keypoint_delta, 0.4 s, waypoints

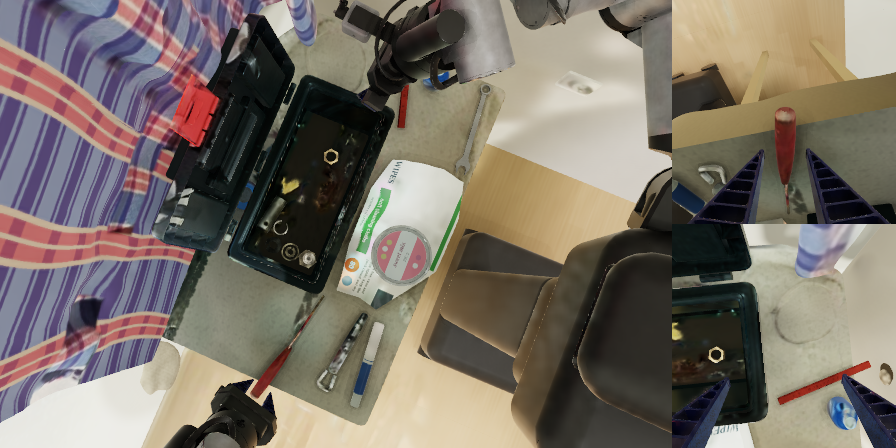R 62 791 319, -39 90 20, 45 0 89, 102. L -151 939 -255, 10 99 14, -81 -1 59, 41. Camera 984, 0 100 7, 100 0 0

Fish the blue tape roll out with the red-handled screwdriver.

R500500500498500496502500504 L499527506506502496499500500
